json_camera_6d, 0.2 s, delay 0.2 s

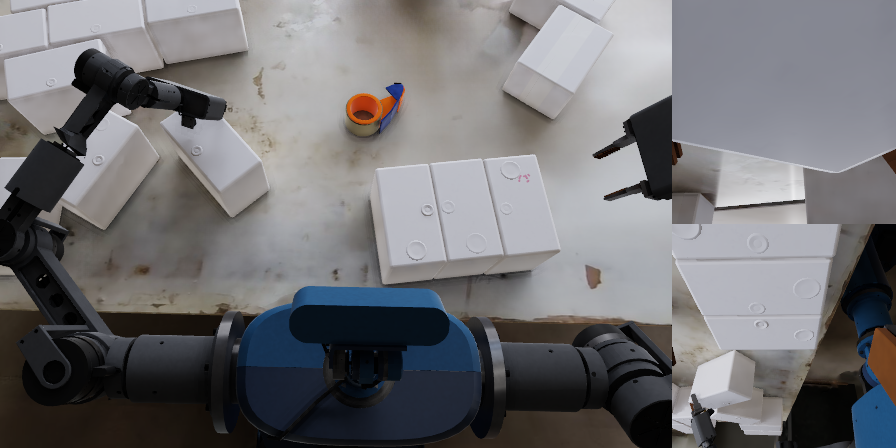R 440 -80 809, -49 32 81, 6 94 -33, 68. L -283 -266 1097, 16 -18 97, -94 -32 10, 68. Camera 1100, 1 -33 -94
{"right": {"position": [0.440, -0.080, 0.809], "rotation": [0.871, 0.109, 0.480, 0.064, 0.942, -0.329], "gripper": 0.068}, "left": {"position": [-0.283, -0.266, 1.097], "rotation": [-0.298, 0.929, 0.217, -0.941, -0.324, 0.096], "gripper": 0.068}}

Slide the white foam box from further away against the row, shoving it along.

{"right": {"position": [0.440, -0.080, 0.810], "rotation": [0.871, 0.108, 0.480, 0.064, 0.942, -0.328], "gripper": 0.068}, "left": {"position": [-0.264, -0.248, 1.091], "rotation": [-0.354, 0.913, 0.205, -0.918, -0.381, 0.112], "gripper": 0.068}}
